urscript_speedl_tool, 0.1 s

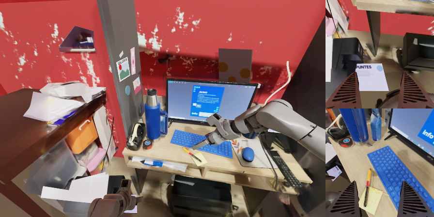R 209 559 529, -39 81 43, 74 0 68, 119. L -190 860 373, 1 88 47, 100 0 -3, 119. Base. Camera 656, 0 53 85, 100 1 0

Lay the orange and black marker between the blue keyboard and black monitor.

speedl(in_tool([0.000, 0.000, 0.000, 0.00, 0.00, 0.00]), a=5) # right
rq_move(2) # right
speedl(in_tool([0.000, 0.000, 0.000, 0.00, 0.00, 0.00]), a=5) # left
rq_move(2) # left
set_base([0.050, 0.008, 0.01])
